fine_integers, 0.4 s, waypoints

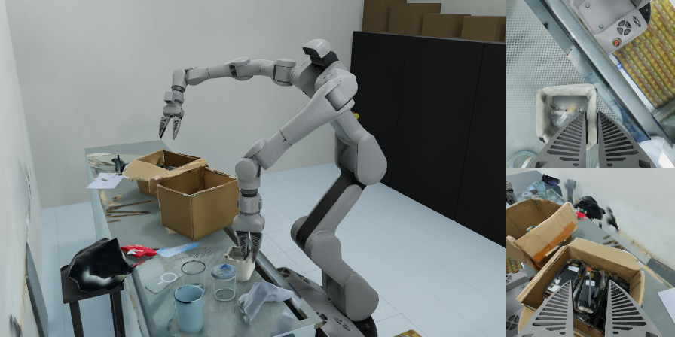R 554 -492 277, 36 56 -75, 84 -54 0, 59. L 449 381 65, 0 1 -100, -82 57 1, 17. Base. Camera 919 1648 885, -33 -88 -34, -93 36 0
55357,-49152,27660,-23331,-12648,-8864,5861,44853,38102,6462,-14548,27834,167,1727,0,0,0

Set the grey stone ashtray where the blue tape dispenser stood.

55370,-49152,27654,-23340,-12626,-8883,6043,45207,38034,6340,-14549,27785,79,4020,0,0,-2
